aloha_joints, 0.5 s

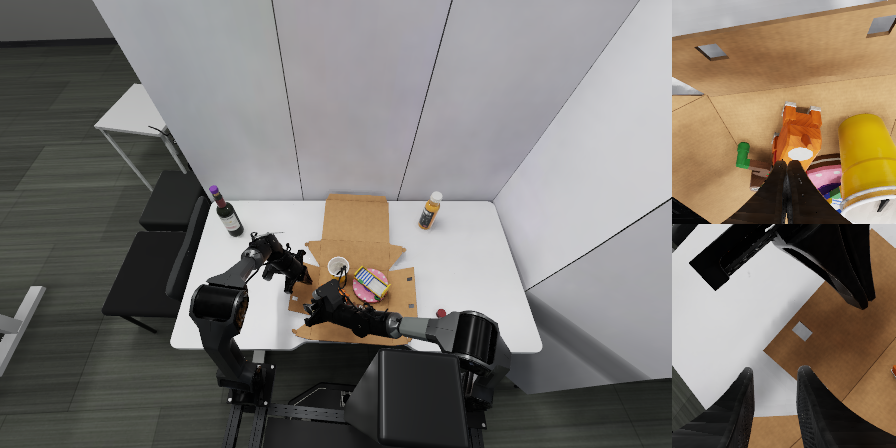R joints 70 107 -59 44 -7 -12, 199 143 142, 36 71 -61, 63 -67 -39, 23. L joints -8 101 -60 -35 59 -65, 287 162 110, -11 -48 -87, 98 -21 0, 0. Camera -83 47 1022, 55 3 -84, 3 -100 -1
[-0.143, 1.763, -1.042, -0.612, 1.037, -1.127, 0.00, 1.222, 1.872, -1.027, 0.772, -0.122, -0.201, 0.23]

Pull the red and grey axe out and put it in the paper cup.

[-0.338, 1.824, -1.049, -0.665, 0.879, -1.259, 0.00, 1.440, 1.784, -0.780, 1.215, -0.559, -0.315, 0.28]
